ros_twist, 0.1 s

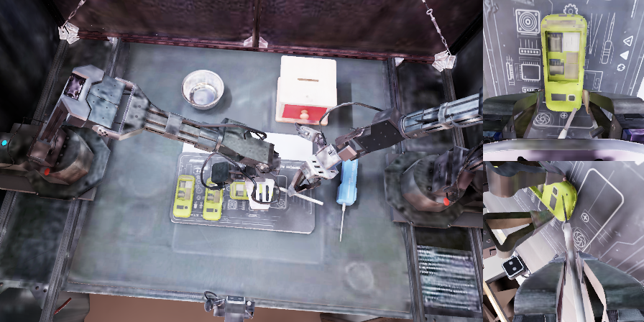R -43 -121 51, -39 65 -65, 33 -56 -76, 7. L -37 -48 26, 0 -4 -100, 100 6 0, 46. Camera -293 4 865, 37 1 -93, 7 -100 2

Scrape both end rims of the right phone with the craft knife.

right_twist: {linear: {x: 0.028, y: 0.006, z: 0.001}, angular: {x: 0.00, y: 0.01, z: -0.06}}
right_gripper: {position: 0.000}
left_twist: {linear: {x: 0.000, y: 0.000, z: 0.000}, angular: {x: 0.00, y: 0.00, z: 0.00}}
left_gripper: {position: 0.002}
